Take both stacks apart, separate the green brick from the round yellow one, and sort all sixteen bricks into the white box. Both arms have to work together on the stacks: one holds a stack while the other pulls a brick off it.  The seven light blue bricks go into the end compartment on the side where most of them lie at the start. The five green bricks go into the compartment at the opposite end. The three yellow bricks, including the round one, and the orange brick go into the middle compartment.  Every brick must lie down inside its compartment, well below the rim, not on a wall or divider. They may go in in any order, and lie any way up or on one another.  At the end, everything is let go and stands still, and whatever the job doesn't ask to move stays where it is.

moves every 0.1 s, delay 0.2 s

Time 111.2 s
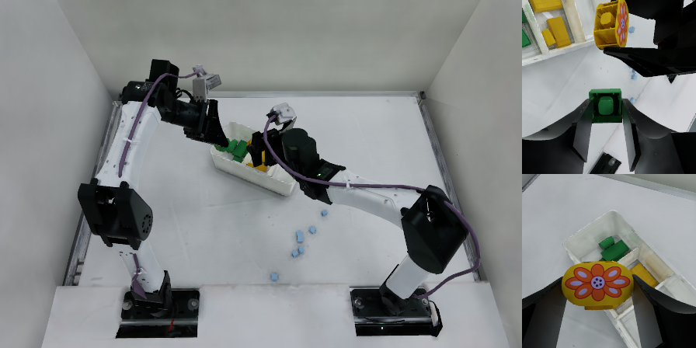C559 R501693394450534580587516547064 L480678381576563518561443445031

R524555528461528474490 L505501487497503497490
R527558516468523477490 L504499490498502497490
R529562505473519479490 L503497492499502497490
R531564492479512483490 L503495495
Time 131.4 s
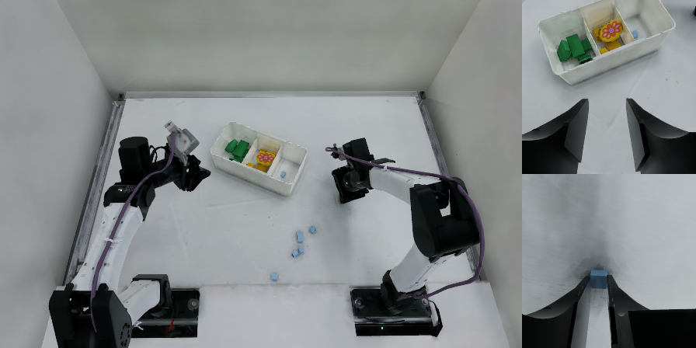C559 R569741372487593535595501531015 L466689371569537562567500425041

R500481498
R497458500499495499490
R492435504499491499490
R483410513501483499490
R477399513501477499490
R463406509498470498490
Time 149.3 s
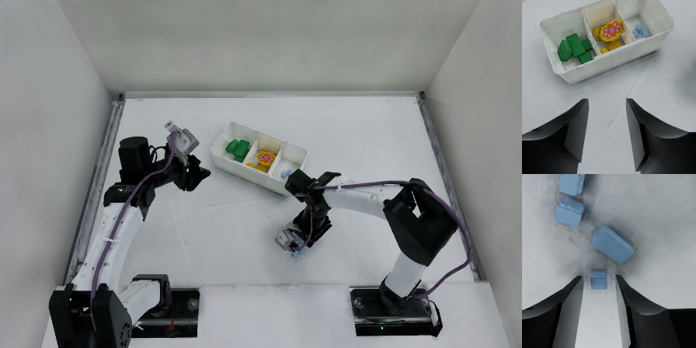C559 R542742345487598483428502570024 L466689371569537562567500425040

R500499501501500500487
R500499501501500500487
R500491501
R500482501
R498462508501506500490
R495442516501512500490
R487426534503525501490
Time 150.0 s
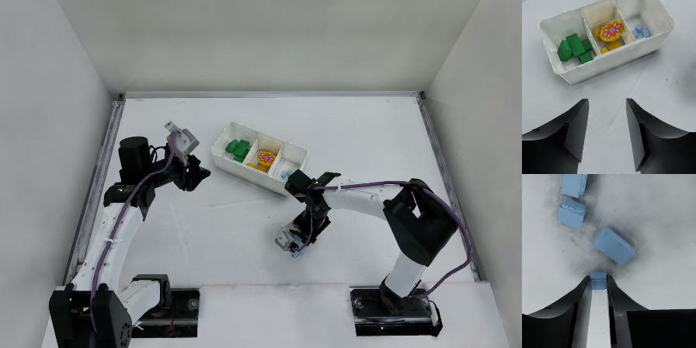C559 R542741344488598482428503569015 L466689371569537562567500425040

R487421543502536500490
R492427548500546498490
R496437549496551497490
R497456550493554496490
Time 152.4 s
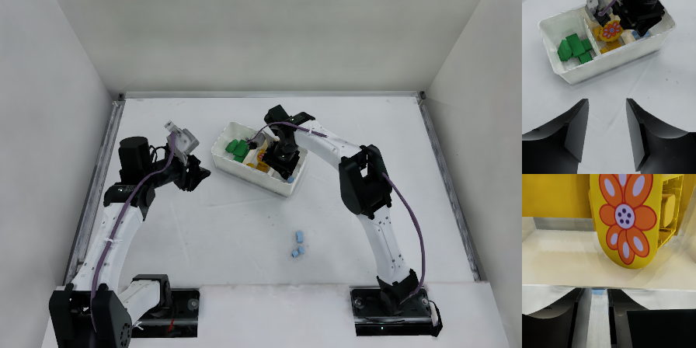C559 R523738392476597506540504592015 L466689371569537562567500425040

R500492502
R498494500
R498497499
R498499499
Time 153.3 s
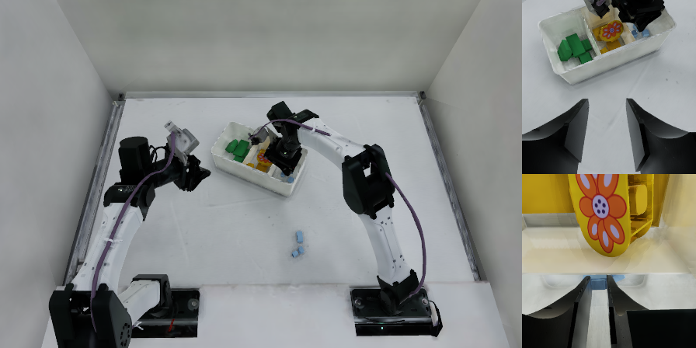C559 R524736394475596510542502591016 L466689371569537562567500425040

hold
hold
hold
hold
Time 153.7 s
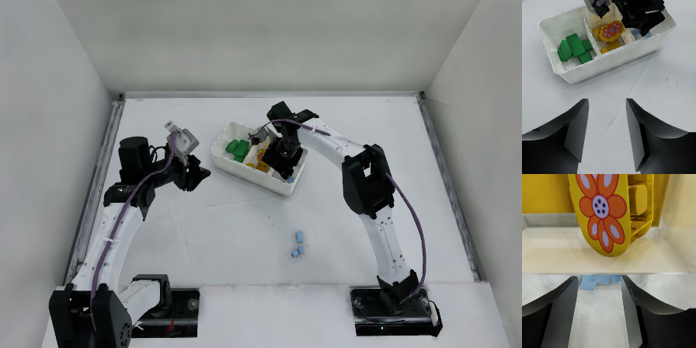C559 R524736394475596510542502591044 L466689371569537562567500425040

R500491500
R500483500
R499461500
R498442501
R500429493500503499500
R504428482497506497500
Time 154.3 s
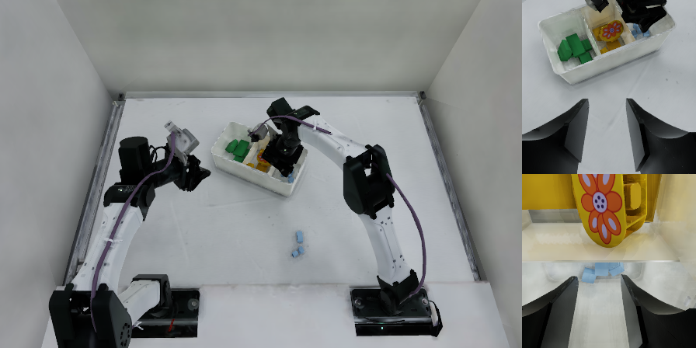C559 R524730395475596510542501591044 L466689371569537562567500425040

R513457450492520493500
R518482424489533491500
R520513406488543491500
R514514412497549494500
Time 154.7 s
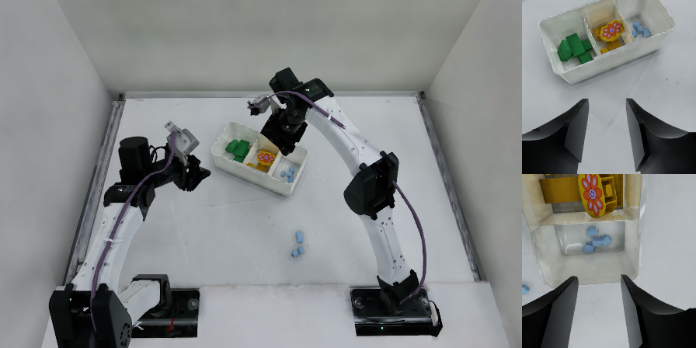C559 R524706392474595517549498587044 L466689371569537562567500425040

R506521430507553500500
R504533442512556503500
R503548448514557506500
R501556452515557508500
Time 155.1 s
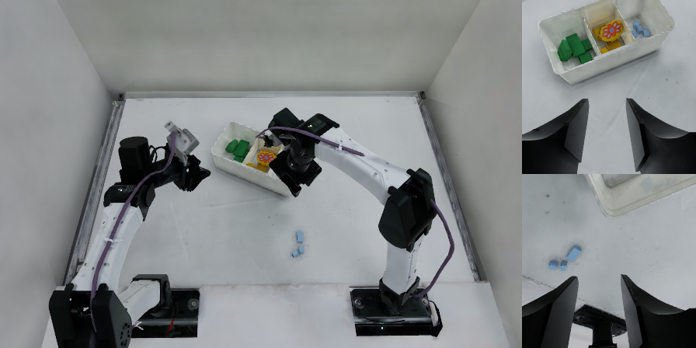C559 R531709360489598516578498562044 L466689371569537562567500425040

R497556469515546508500
R493553485514537508500
R491543503512525507500
R492536509509516505500
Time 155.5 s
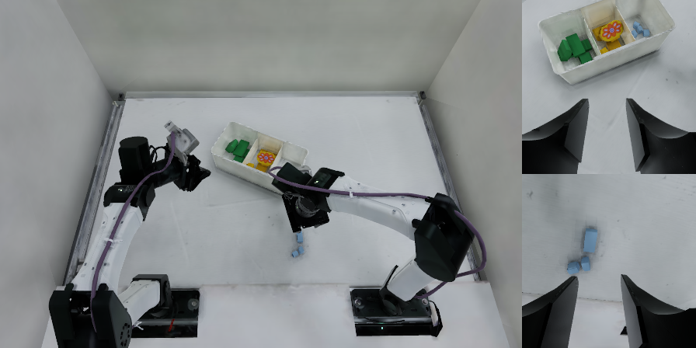C559 R535724340497596528597496523044 L466689371569537562567500425040

R493530510507510503500
R495530508505506501500
R499532505503504498500
R502534502501503497500
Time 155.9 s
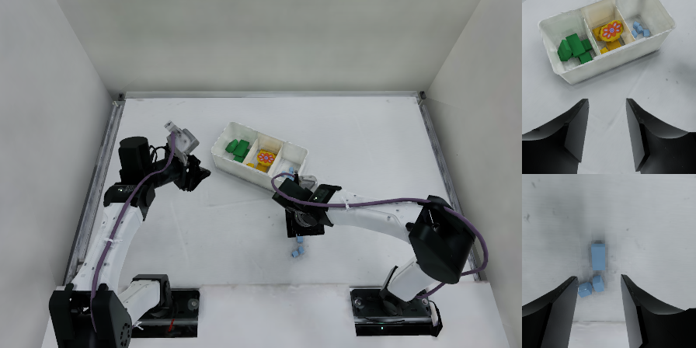C559 R532732341495593535600502508044 L466689371569537562567500425040

R502528501501502496500
R503521501501502496500
R503516501501501496500
R504515500501501496500
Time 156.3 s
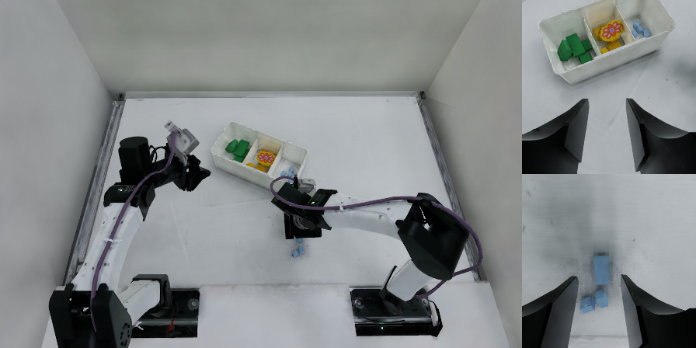C559 R531737342495593536600503506044 L466689371569537562567500425040

R505515499501501496500
R506515499500501495500
R507514498500501495500
R505509499500501497500
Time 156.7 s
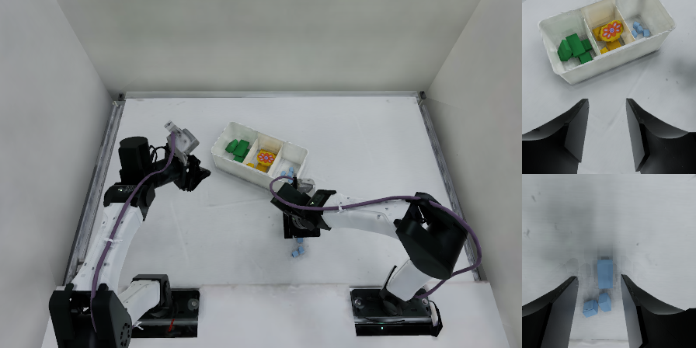C559 R531738342495593537600503506044 L466689371569537562567500425040

R502503500
hold
hold
hold
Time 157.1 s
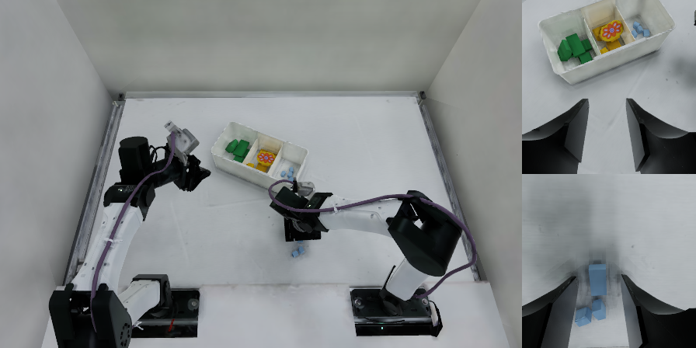C559 R533741342498593537600500506044 L466689371569537562567500425040

R499499501500500500460
R500499500500500500460
R500499499500500500468
R500499499499500500487
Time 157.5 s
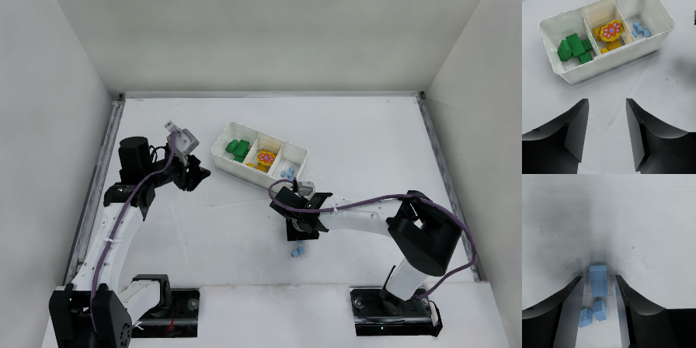C559 R532741342498593537600500505015 L466689371569537562567500425040

R500499499499500500487
R500499499499500500487
R500489499
R500480499
R499456503498495499490
R495434509497490499490
R491413519495479498490
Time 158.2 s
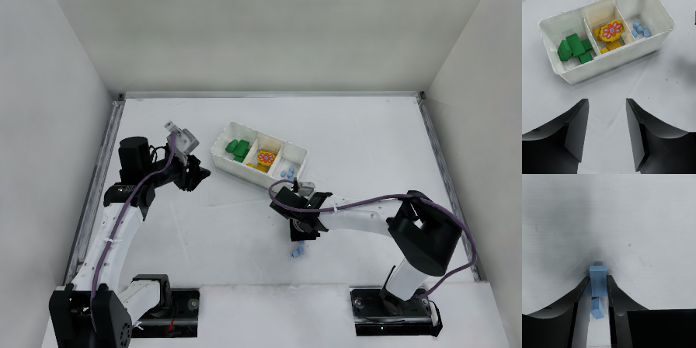C559 R534740341501593536600497505015 L466689371569537562567500425040

R495406522492470496490
R502415530489461493490
R505429535487455490490
R503458547486451489490
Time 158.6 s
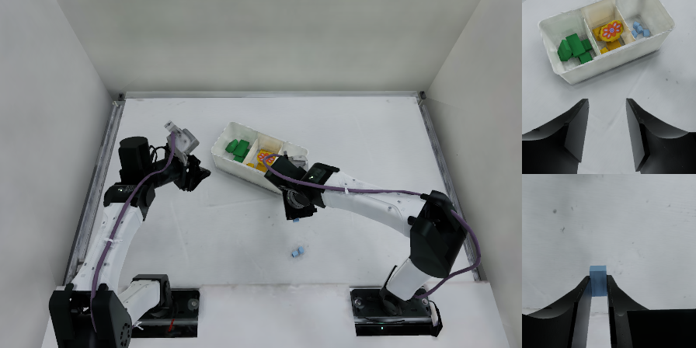C559 R527715350492592537598501520015 L466689371569537562567500425040

R499479557487449490490
R496501563489449494490
R493513566491449497490
R493532556494451501490
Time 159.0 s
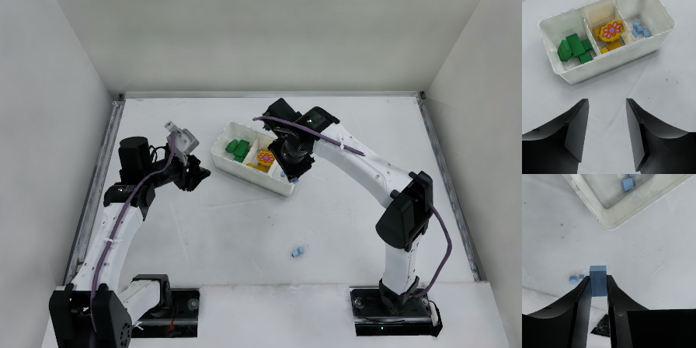C559 R524700374486596525581496559015 L466689371569537562567500425040

R493546547496454503490
R498554522496465503490
R495552513499476505490
R493553507500486506490
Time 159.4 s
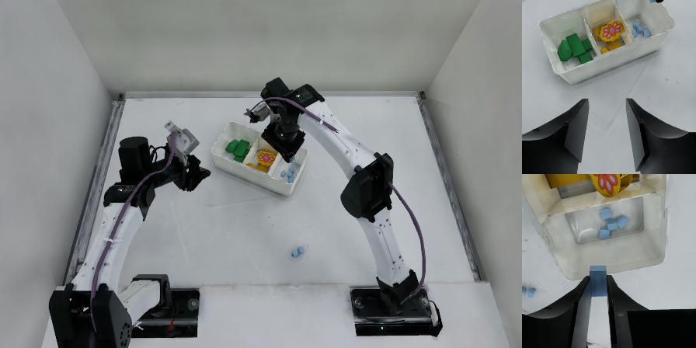C559 R524713390482598512553499585015 L466689371569537562567500425040

R492546508503491508490
R489529513507495510490
R488519514508496511490
R487501515508497511490
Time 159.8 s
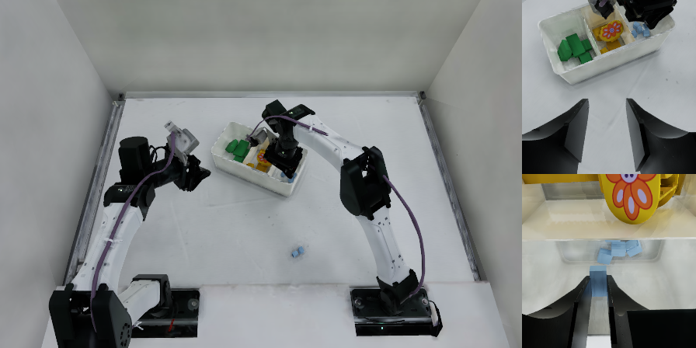C559 R526732388485599503545504589015 L466689371569537562567500425040

R488489514508497510490
R489487512506497509490
R492488507504497508490
R494488506503497507490
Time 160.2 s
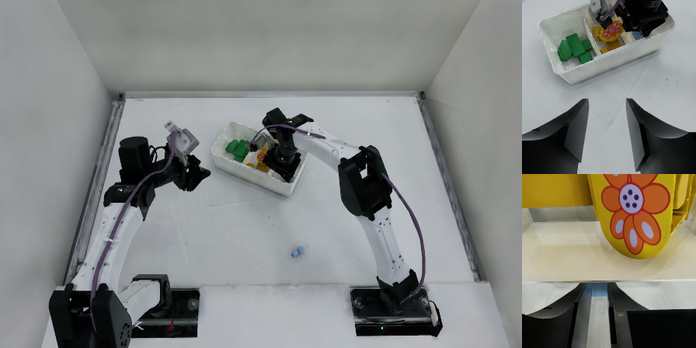C559 R525738389482598507544501590015 L466689371569537562567500425040

R494488504502497507490
R495488504502498506490
R497489503501499504490
R499491502
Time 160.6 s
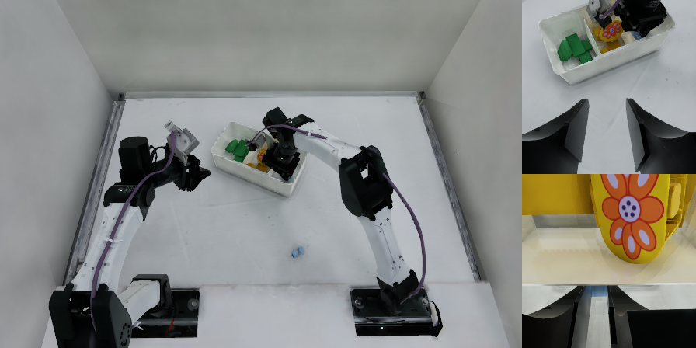C559 R523738390479597509542501591015 L466689371569537562567500425040

R500496501
hold
hold
hold
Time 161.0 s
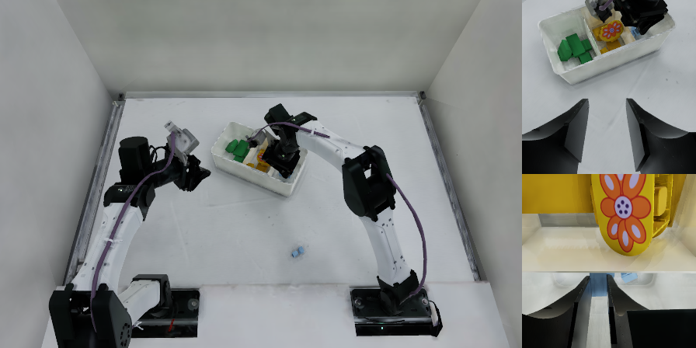C559 R523735391475596509541502591015 L466689371569537562567500425040

R501500500500500499531
R500500500500500499531
R500500501500500499527
hold
hold
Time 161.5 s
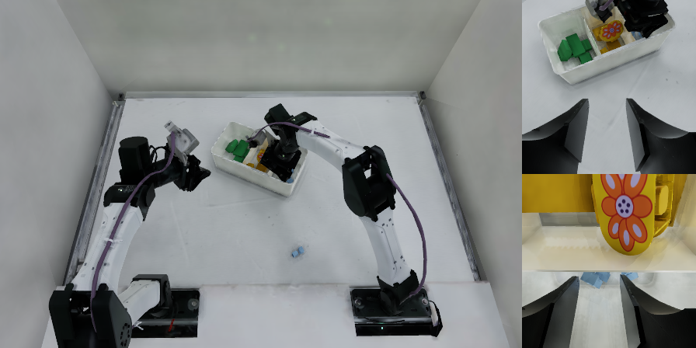C559 R523735391475596509541502591043 L466689371569537562567500425040

R501504499
R502505498
R501495499
R501485499
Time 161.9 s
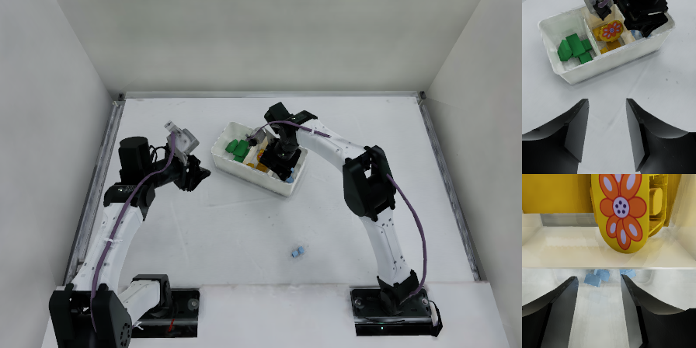C559 R522734391475596510541502591045 L466689371569537562567500425040

R500461500
R499441501
R502433487499497501500
R506438471496493502500
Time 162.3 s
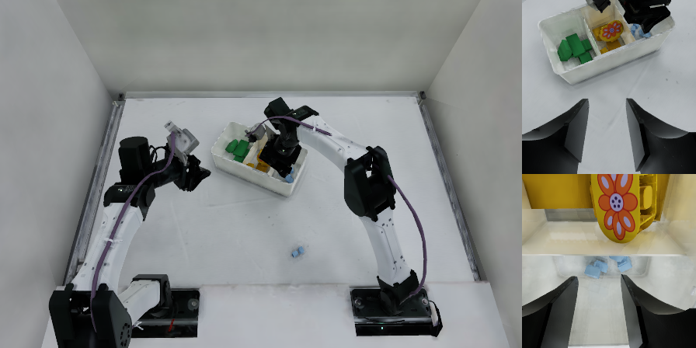C559 R522727393474596511541500591045 L466689371569537562567500425040

R515467436491484504500
R515476415491475510500
R512485402495469517500
R502488406500466525500
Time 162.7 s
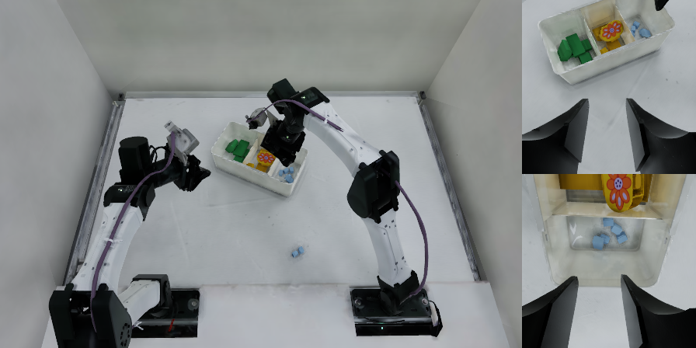C559 R525711386472596508536503593045 L466689371569537562567500425040

R493507416503464529500
R491525421503464530500
R490539425504465530500
R490544427504466531500
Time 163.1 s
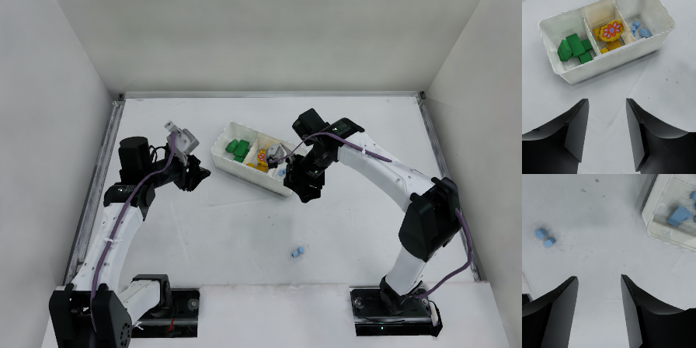C559 R533710352455589491503512599045 L466689371569537562567500425040

R487545444505471529500
R484545459506477526500
R482538480505484520500
R482532491504490514500
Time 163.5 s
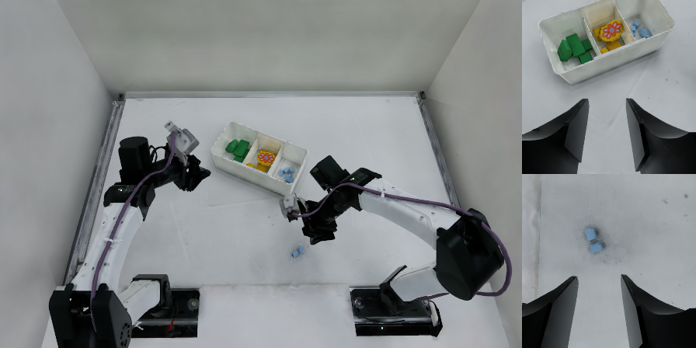C559 R536724333443579478477510597045 L466689371569537562567500425040

R483523499503494511500
R486524499502496508500
R491526494499496505500
R493526493498496504500
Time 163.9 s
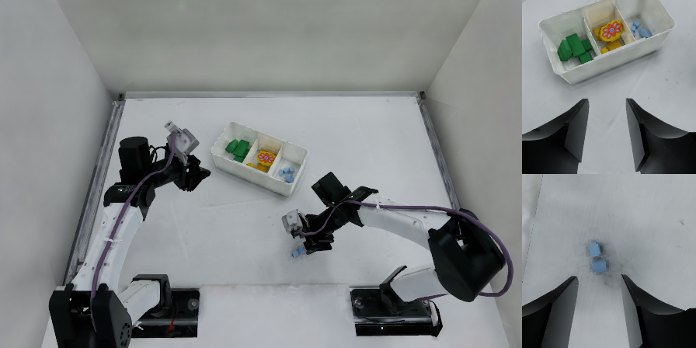C559 R533733331437574477469502595045 L466689371569537562567500425040

R494518493498496504500
R495512491498497504500
R496507490497497504500
R496506490497497504500
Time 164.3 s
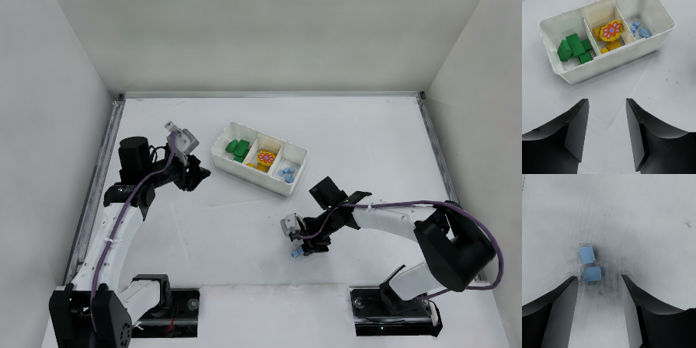C559 R532739332436574478468501595045 L466689371569537562567500425040

R497505489496497503500
R498506488496497503500
R499506489496498502500
R499504491497498501500
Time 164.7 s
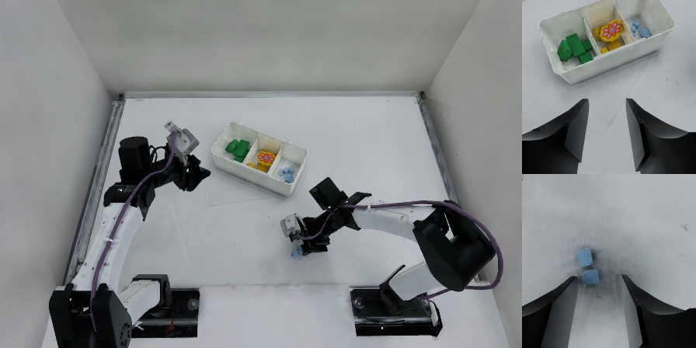C559 R532739332435573477467500594045 L466689371569537562567500425040

R498501496
R499500499
R500500501
hold
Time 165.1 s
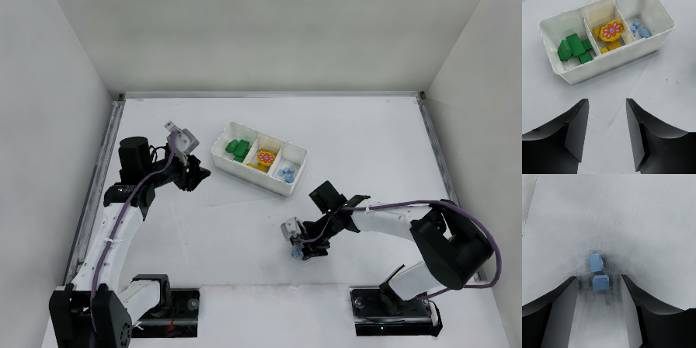C559 R532740329435571474465502594045 L466689371569537562567500425040

hold
R501500502500501499460
R502499503500501499460
R502499503500501499468
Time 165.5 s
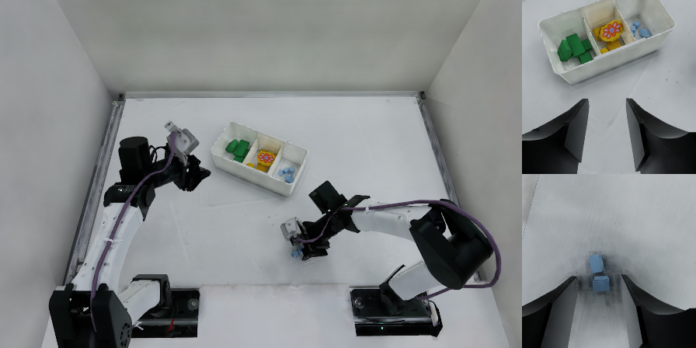C559 R531740329434571474465502594032 L466689371569537562567500425040

R502500503500501499487
R502500503500501499487
R502500503500501499487
R501490502
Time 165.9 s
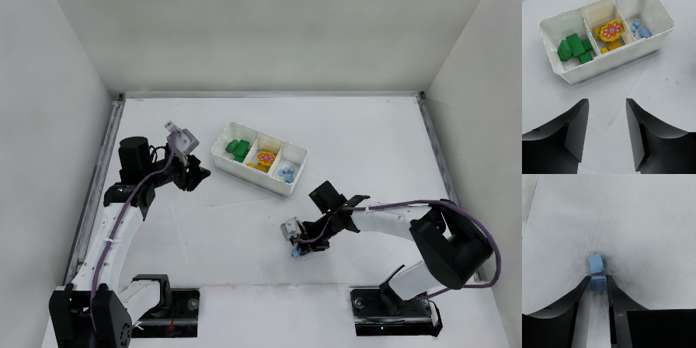C559 R531740329434571474465502594015 L466689371569537562567500425040

R501481502
R503460510500504498490
R505440520502508498490
R509427538503515497490
R515427548501521494490
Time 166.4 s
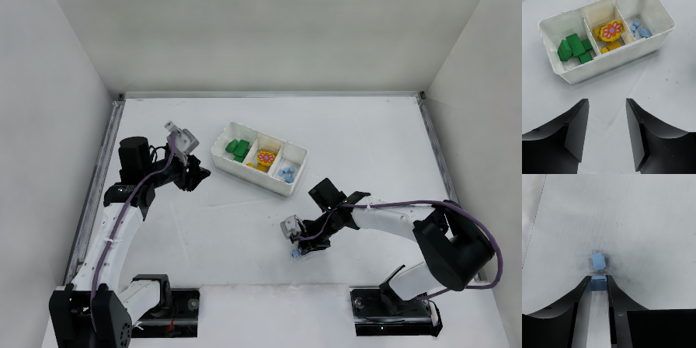C559 R531735330435571473465504594015 L466689371569537562567500425040

R512445559498527490490
R506461565495531489490
R493483571494533489490
R486495577494534491490
